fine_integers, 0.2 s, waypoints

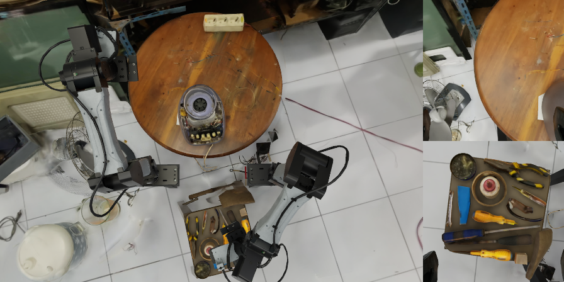R -244 -54 48, -14 36 -92, 93 38 1, 97. L 284 272 306, 48 0 -88, 0 -100 0, 98. Camera -89 2 1104, 19 0 -98, -1 -100 0
-24413,-5360,4756,-15610,-23265,-3266,9720,28382,27245,30610,30431,30,7731,9817

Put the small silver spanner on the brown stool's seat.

-24542,-5139,5209,-15572,-22974,-3422,9773,28395,27216,30625,30418,7,7743,9765
